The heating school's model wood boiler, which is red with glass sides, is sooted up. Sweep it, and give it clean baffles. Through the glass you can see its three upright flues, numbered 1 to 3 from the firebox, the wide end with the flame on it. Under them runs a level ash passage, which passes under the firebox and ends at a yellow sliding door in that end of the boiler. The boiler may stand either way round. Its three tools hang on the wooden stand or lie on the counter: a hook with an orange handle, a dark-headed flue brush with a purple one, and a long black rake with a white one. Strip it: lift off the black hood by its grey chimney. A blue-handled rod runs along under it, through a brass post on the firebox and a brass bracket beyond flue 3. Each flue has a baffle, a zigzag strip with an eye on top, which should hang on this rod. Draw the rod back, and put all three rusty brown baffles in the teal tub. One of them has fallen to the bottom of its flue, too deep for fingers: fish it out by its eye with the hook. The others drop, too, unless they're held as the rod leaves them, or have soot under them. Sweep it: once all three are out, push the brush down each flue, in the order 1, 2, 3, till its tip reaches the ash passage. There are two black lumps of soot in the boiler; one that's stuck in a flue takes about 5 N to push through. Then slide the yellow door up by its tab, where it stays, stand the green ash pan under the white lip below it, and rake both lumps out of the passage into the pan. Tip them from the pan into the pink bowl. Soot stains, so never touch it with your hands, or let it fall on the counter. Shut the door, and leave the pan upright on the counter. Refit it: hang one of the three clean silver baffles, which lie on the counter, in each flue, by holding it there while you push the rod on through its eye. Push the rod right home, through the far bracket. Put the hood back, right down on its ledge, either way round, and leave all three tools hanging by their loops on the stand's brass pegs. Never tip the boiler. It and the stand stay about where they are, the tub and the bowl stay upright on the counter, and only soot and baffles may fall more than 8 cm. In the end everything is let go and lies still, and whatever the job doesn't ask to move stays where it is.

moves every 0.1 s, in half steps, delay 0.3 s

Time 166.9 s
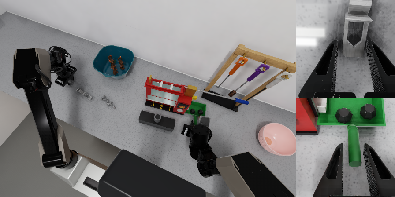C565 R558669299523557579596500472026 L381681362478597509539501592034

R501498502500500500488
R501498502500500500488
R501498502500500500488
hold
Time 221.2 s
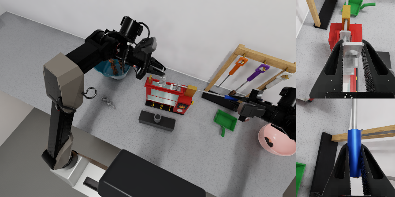C565 R583630314449553568520431570015 L516608328589541479477500403022

L517496503502500495490
L513494500
L505494497
L503494497
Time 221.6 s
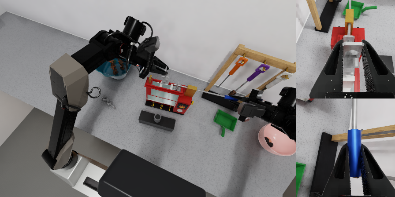C565 R583630314449553568520431570015 L519608330590539479477500403022

L501494497
L501492497
L501492497
L501494497
L501496497
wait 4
L502508499500500504490
L505518497499500507490
L507526497500500509490
L508532498500500509490
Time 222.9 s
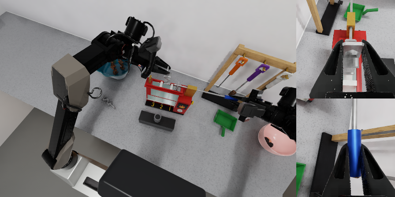C565 R583630314449553568520431570015 L520608330590539479477501403022

L506526499501502506490
L504520500
L504518500500500504490
L504520498501500506490
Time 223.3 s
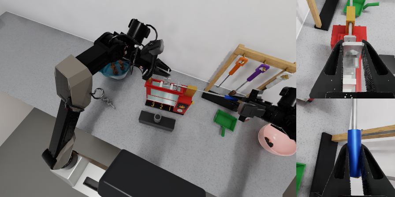C565 R583630314449553568520431570015 L521612329588543480477500403022

L504520498
L504518500500500504490
L502512499
L502508499
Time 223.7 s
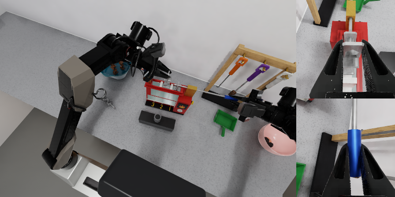C565 R583630314449553568520431570015 L521615329587545480477501403022

L500504500
hold
hold
hold
